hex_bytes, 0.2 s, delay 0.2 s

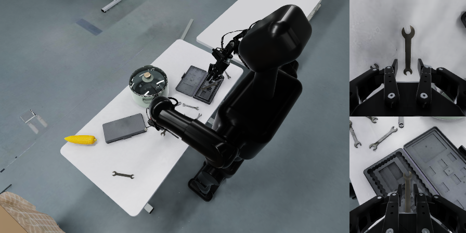R 213 1026 866, -48 85 -23, -44 0 90, 24. L -57 1073 576, 6 99 13, -90 0 44, 43. Camera 1113, -1 86 50, 100 1 0

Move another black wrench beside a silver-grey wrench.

800800800800800800B7580B7FD8468008008008C2
